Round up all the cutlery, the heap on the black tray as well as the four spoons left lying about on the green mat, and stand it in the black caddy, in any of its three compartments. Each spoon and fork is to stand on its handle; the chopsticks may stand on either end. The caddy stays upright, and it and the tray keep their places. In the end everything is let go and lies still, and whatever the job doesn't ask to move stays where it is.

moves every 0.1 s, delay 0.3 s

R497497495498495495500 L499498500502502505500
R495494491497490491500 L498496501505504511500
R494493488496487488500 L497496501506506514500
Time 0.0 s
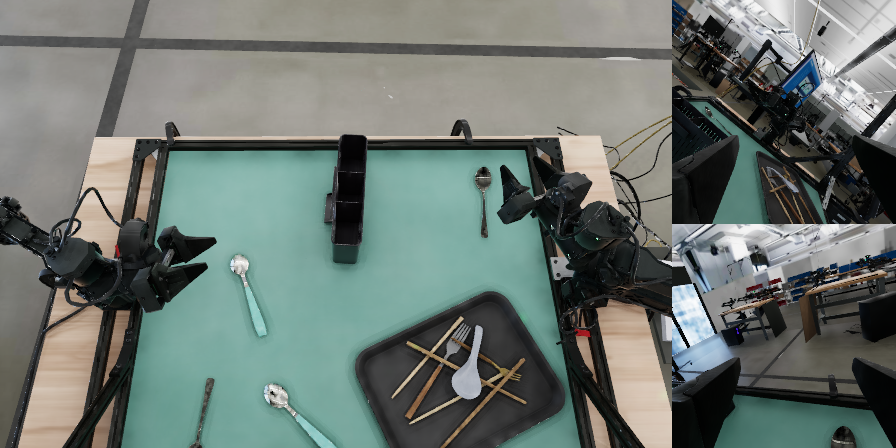C565 R585700375459498591587530540080 L450690325596484523508436423080

R494492488496487488500 L497496501506506514500
R494492488496487489500 L498496501506505513500
R494493489497487489500 L498496500506505513500
R493493488496487488500 L497496500506506513500
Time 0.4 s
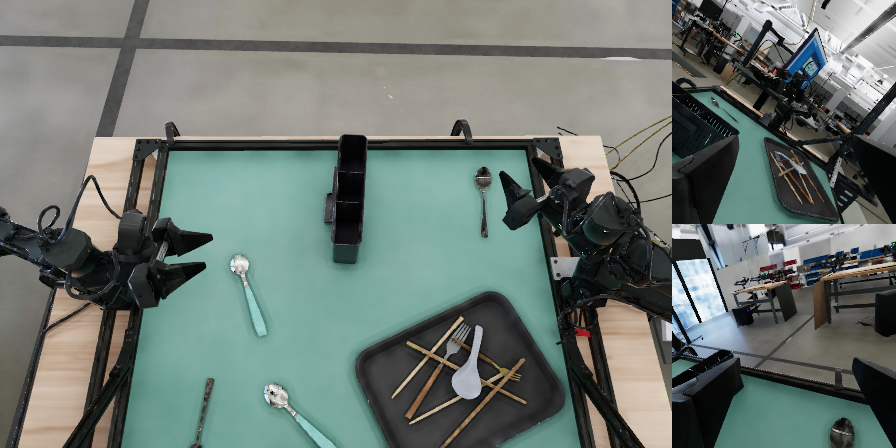C565 R583698371447508585584521550080 L449689325599497517512443419080

R494492488496487488500 L497496501505506514500
R494492488496487489500 L497496501506506514500
R494493488496487489500 L497496500506505514500
R494492488496487488500 L498496500506505514500
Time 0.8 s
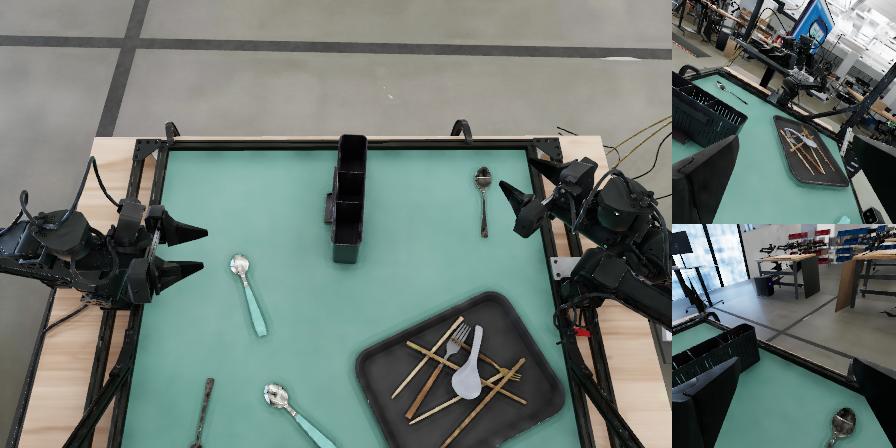C565 R580695367435521573576511564080 L448688325598514510515453413080

R494492488496487488500 L498496501506505514500
R494492487497487489500 L497496501506506513500
R494493488496488489500 L497497500506506513500
R495492488496488489500 L497496501506505513500
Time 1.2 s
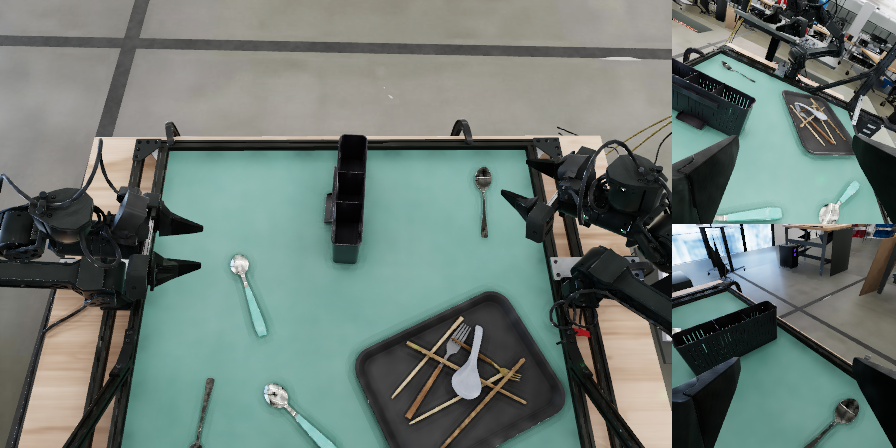C565 R578692362428536559565504576080 L447686326594533505518463409080

R495492488496487488500 L497496501506506514500
R495492488497487488500 L497496502506505514500
R495492488497488489500 L497496501505505513500
R497496493497492493500 L498497501504503508500
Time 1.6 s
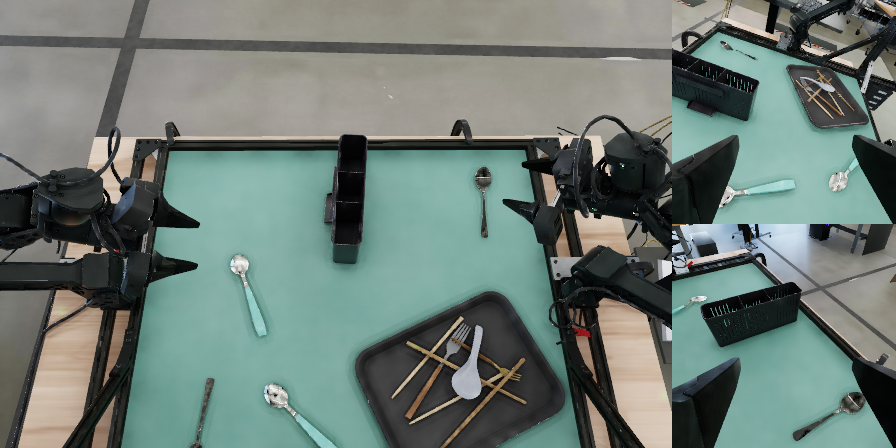C565 R575689357426550544551499586080 L445685326587550502516475405080

R497496494497493494500 L498498502503503508500
R497495493498492493500 L498498501504503509500
R497495492498492493500 L498498502504503509500
R497495494498493493500 L498497501504503508500
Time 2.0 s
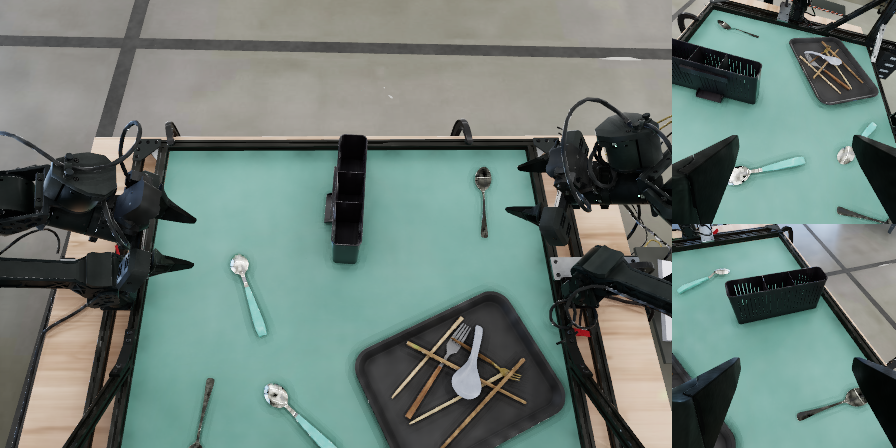C565 R573687353428562531537497593080 L444684326578563500514483402080

R497496494498493493500 L499497502503503507500
R497495494498493494500 L498498500503503507500
R498496495498494495500 L499498501503502506500
R498497495499495495500 L499498500502502506500
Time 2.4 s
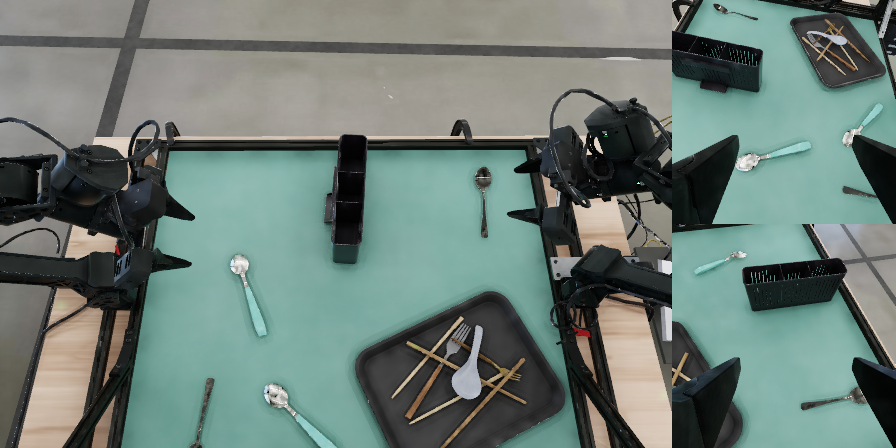C565 R572685350431569522527497596080 L443683326570571500511490401080

R498497495499496495500 L499498501502502505500
R499497496498496496500 L499499501502502505500
R499498498499496496500 L499499501502502504500
R499498497499496497500 L499499501502501504500
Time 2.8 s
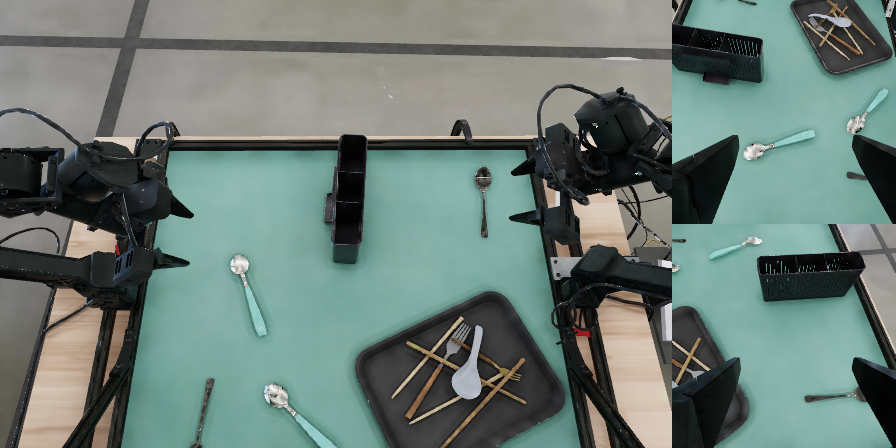C565 R571683348435575514518497598080 L443683326564577501508494401080

R498498497499497497500 L500499501502501504500
R499498498499498498500 L500499501502501503500
R499498498499498497500 L499499501501501503500
R499498498499497497500 L500499501501501503500
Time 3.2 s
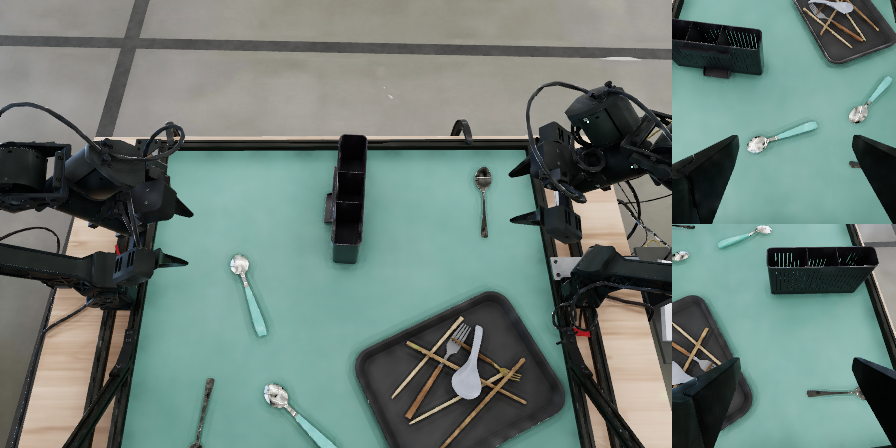C565 R570683347439579509513499599080 L442683326558581501506497400080

R499498497499497497500 L499498501502501503500
R499498497499496497500 L499499500502502504500
R498497497499496497500 L499499500502502504500
R498498498499497497500 L500499501502501503500
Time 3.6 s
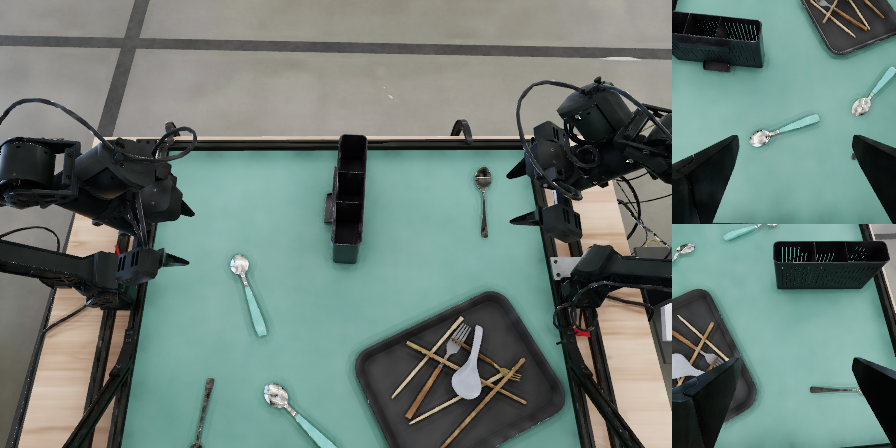C565 R569683346442581506509500600080 L443683327554584501505499400080

R498498497499497497500 L500498501502501503500
R499499498499497497500 L499499501501501503500
hold
hold
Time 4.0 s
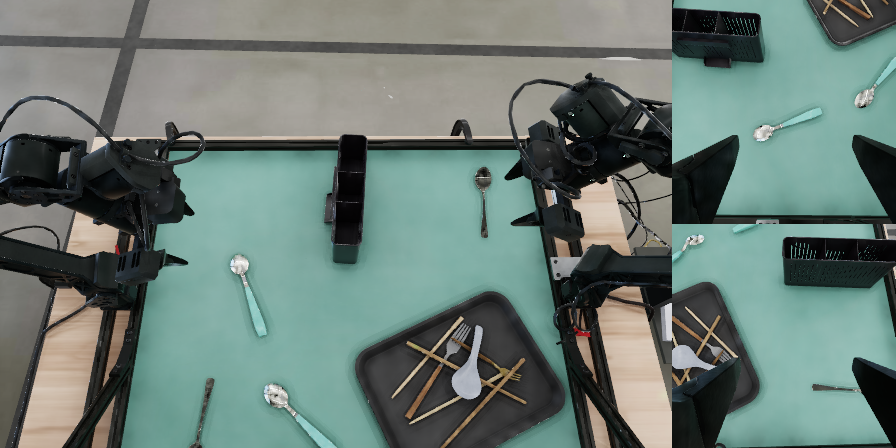C565 R569682345445583502505501600080 L442683327550587502502501400080

hold
hold
L501500500
L503503501499497501500
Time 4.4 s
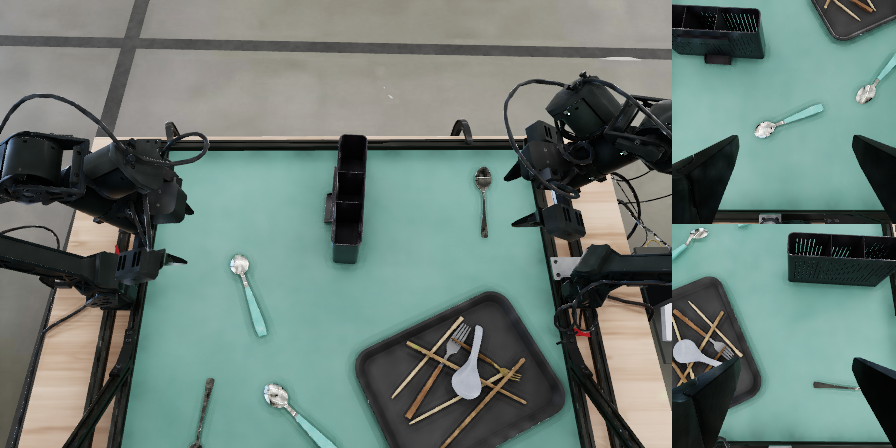C565 R568682344447585500502501600080 L442683327548588503502502400080

L505506501496494502500
L508511502494490503500
L510514503493487504500
L511518503491484504500
L512521503490482505500
L513524503489480506500
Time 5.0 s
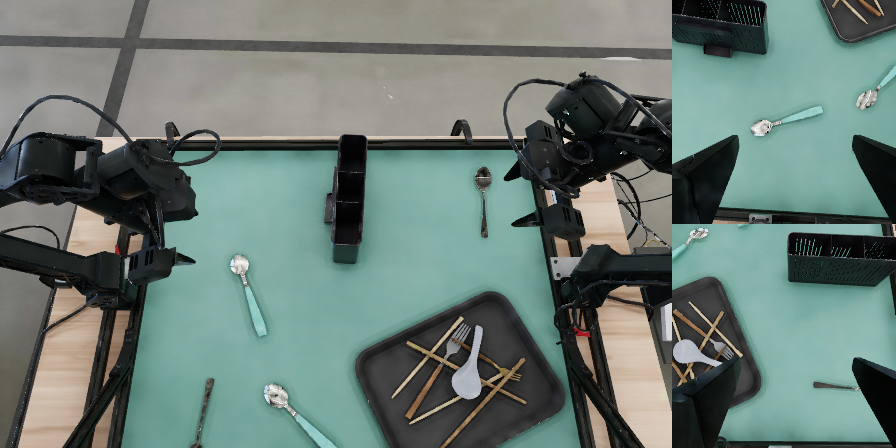C565 R568682344447585500502502600080 L445685328545589503511497401080

L513526504489478507500
L512529505488475507500
L511531505488474508500
L510532504488473508500
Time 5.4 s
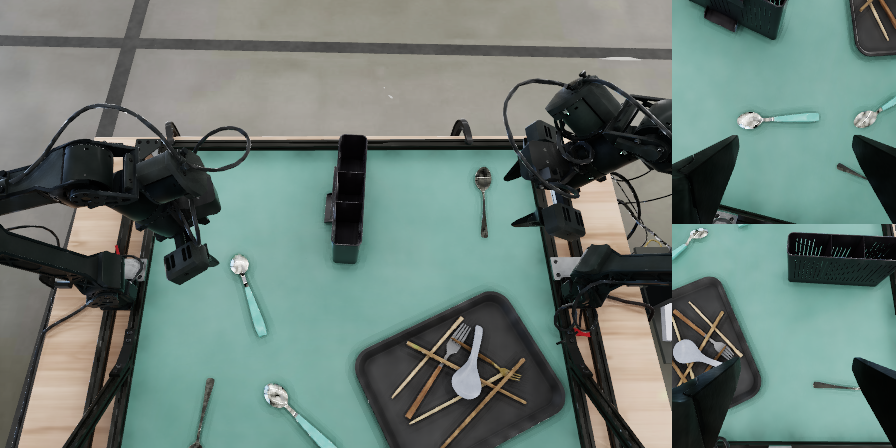C565 R568682344447585500502502600080 L450694329538593501537486408080

L509534504488472508500
L507535505488471508500
L504536504489471509500
L502535504490471509500
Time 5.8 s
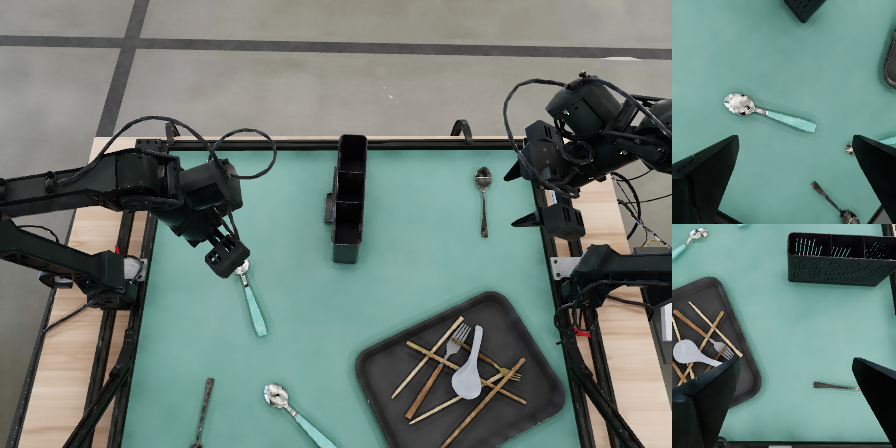C565 R568682344447585500502502600080 L454706332528596498569478431080

L500534503490471509500
L499533503491472509500
L497532502492473509500
L496530502493474509500
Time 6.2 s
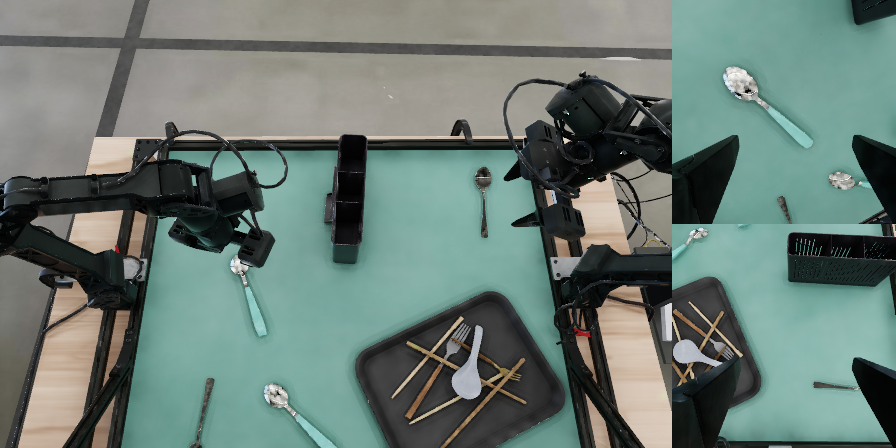C565 R568682344447585500502502600080 L456721334519598493593480468080

L495527501494476508500
L494524501495479507500
L494522500495481507500
L494518500496484506500
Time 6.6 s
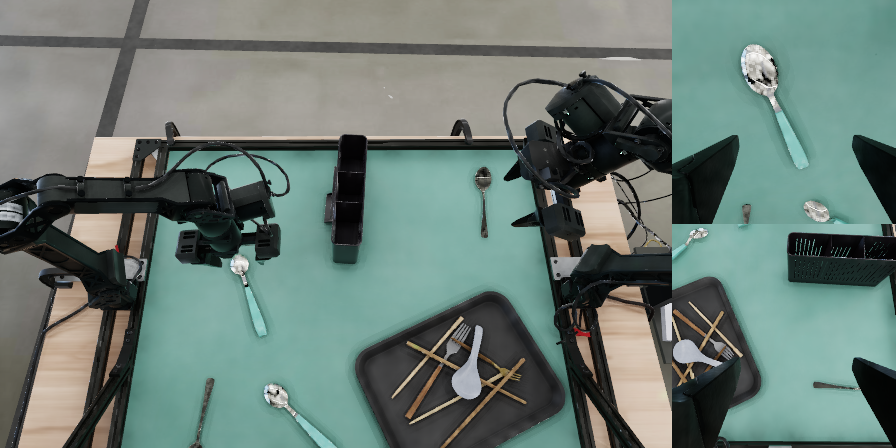C565 R568682344447585500502502600080 L455733336510599488599490506080

L495514500497487505500
L496510499498491504500
L497506499499495502500
L499503499
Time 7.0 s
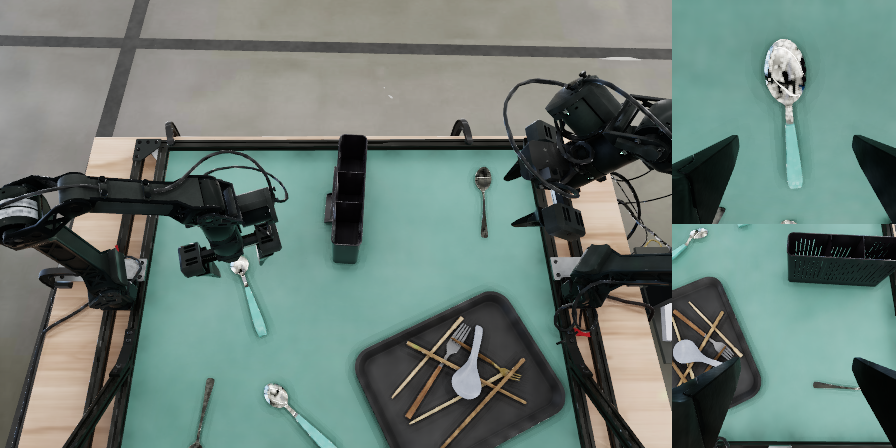C565 R568682344447585500502502600080 L452741336505599485595500531080

hold
hold
hold
hold
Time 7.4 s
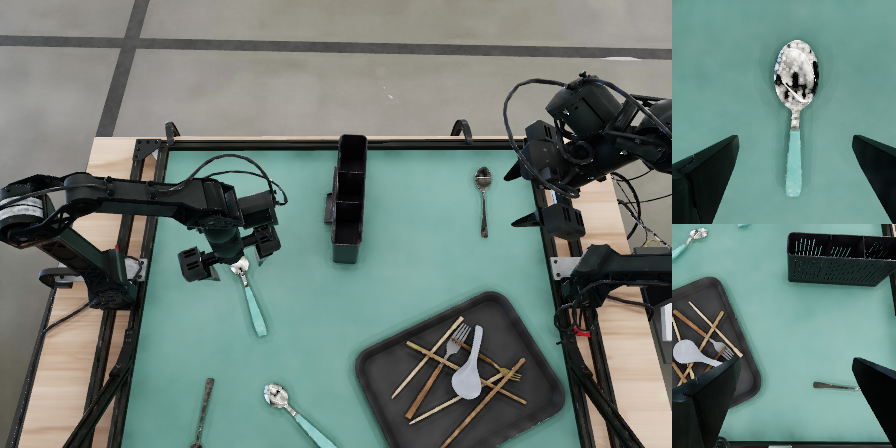C565 R568682344447585500502502600080 L451744336504599484593503537080

hold
L501506499499500500460
L502512499500499500460
L502515498500500500464
L502513498500500500484
L501512498500500500494
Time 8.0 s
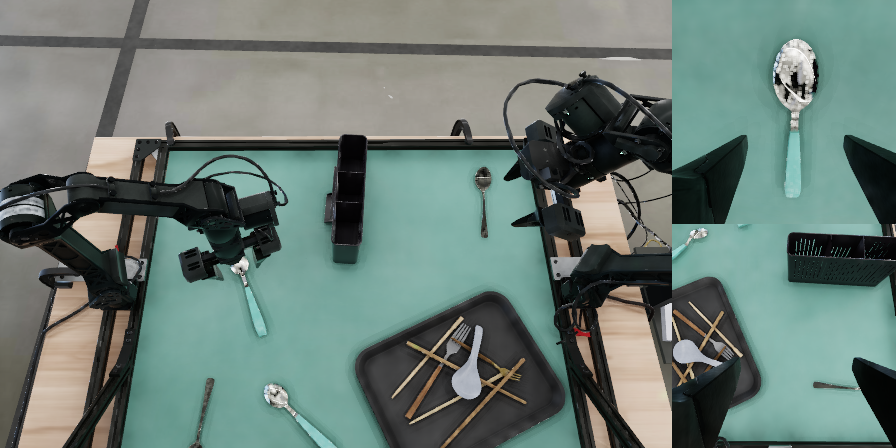C565 R568682344447585500502502600080 L452745336504599483593503537058

L501512499
L500512498
L501511498
L500511498
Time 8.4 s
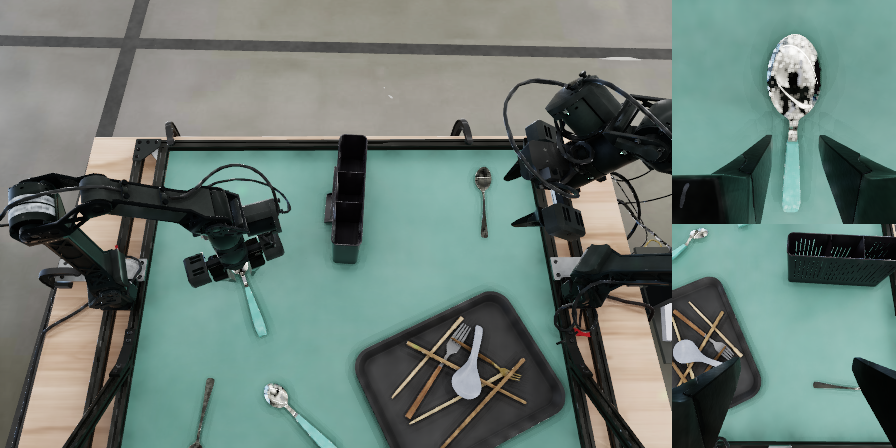C565 R568682344447585500502502600080 L452750335504599483593503537032

L500506499
L500503500
L500503500
L499503500500500500468
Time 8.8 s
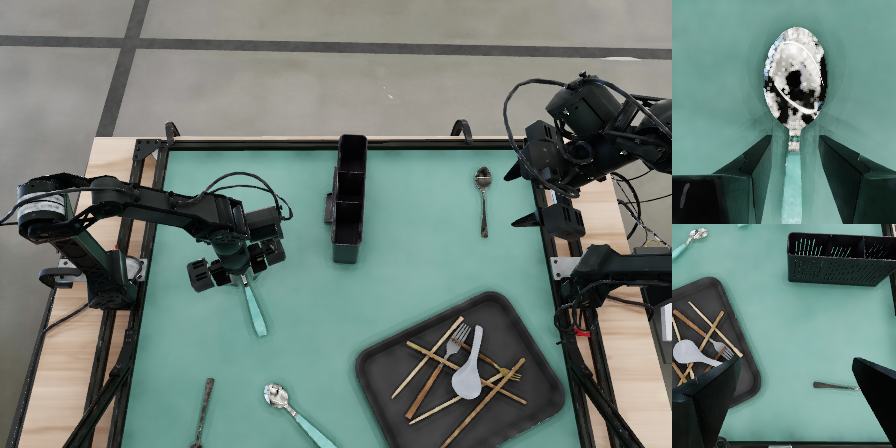C565 R568682344447585500502502600080 L453754334504599483593503537032

L499502500500500500468
L499501500500500501481
L499500500500500501493
L500500500500500500493
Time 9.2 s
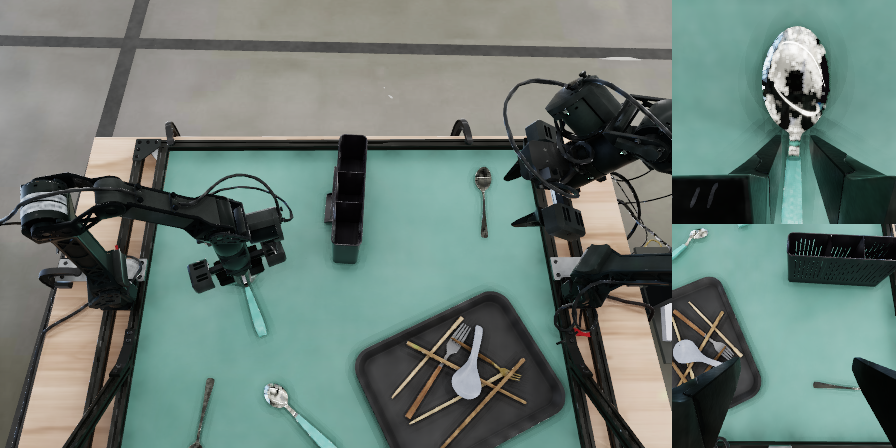C565 R568682344447585500502502600080 L453755334504599483593502537014

L500500500500500500493
L500494500
L499488500
L500484501
